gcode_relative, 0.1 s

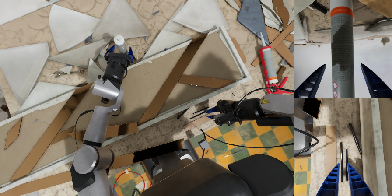R 131 -326 91, 11 46 -88, 99 -10 8, 17. L 667 -88 149, 74 -52 -42, 57 82 0, 79. Camera 313 -40 795, 9 -5 -100, -49 -87 0

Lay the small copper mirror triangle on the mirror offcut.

T1 G91 G1 X0.0 Y0.0 Z0.0 A0.0 B0.0 C0.0 S16.4
T2 G91 G1 X-6.2 Y3.7 Z2.3 A0.2 B0.0 C-0.1 S80.2
